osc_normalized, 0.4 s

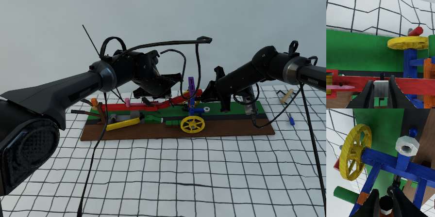R 485 -87 108, 30 60 -74, -92 -1 -39, 12. L 481 36 139, 50 -31 -81, 3 -93 37, 11. Camera -9 26 550, 72 3 -70, 0 -100 -5

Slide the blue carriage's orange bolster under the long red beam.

[0.000, 0.000, 0.000, 0.000, 0.000, 0.000, 1.00, -0.003, 0.002, -0.004, 0.000, 0.000, -0.001, 0.99]
